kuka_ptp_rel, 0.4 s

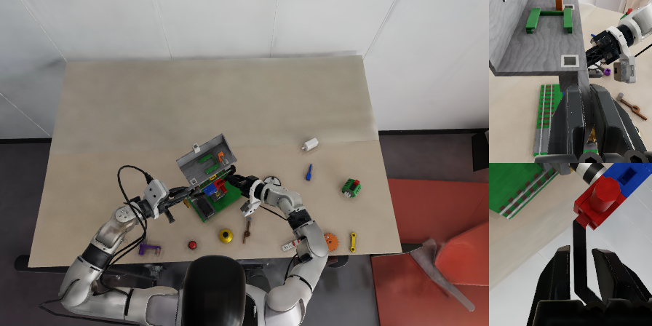R joints -60 -39 45 24 -81 -37 -13, 380 8 108, 47 81 -36, -46 57 69, 18. L joints -20 98 -6 -24 -88 20 -27, 293 122 228, 56 -75 -35, -80 -60 0, 8. Camera 26 -43 1092, 38 1 -92, 4 -100 1

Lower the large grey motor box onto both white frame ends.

R: PTP_REL {A1 0.00, A2 0.00, A3 0.00, A4 0.05, A5 0.00, A6 0.02, A7 0.00}
R: GRIP(17.3)
L: PTP_REL {A1 1.23, A2 -0.87, A3 -0.41, A4 0.09, A5 1.52, A6 -1.16, A7 -0.12}
L: GRIP(0.0)
